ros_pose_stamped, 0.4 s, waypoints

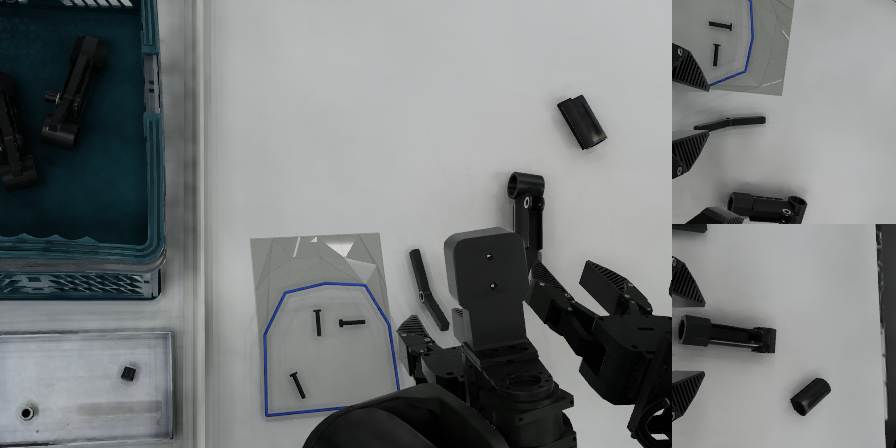R 463 -240 70, 68 2 -73, -2 -100 -4, 52. L 407 -91 105, 47 -13 -87, 11 -97 20, 32. Camera 295 193 846, 26 -25 -93, -6 -97 24
right_pose: {position: {x: 0.4631, y: -0.2402, z: 0.0696}, orientation: {x: -0.931, y: 0.015, z: -0.365, w: 0.015}}
right_gripper: {position: 0.0522}
left_pose: {position: {x: 0.4073, y: -0.0906, z: 0.1053}, orientation: {x: 0.965, y: 0.075, z: 0.237, w: 0.084}}
left_gripper: {position: 0.0318}

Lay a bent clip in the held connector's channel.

right_pose: {position: {x: 0.4641, y: -0.2374, z: 0.0718}, orientation: {x: -0.930, y: 0.000, z: -0.366, w: 0.002}}
right_gripper: {position: 0.0523}
left_pose: {position: {x: 0.4075, y: -0.0908, z: 0.1058}, orientation: {x: 0.965, y: 0.075, z: 0.238, w: 0.084}}
left_gripper: {position: 0.0306}
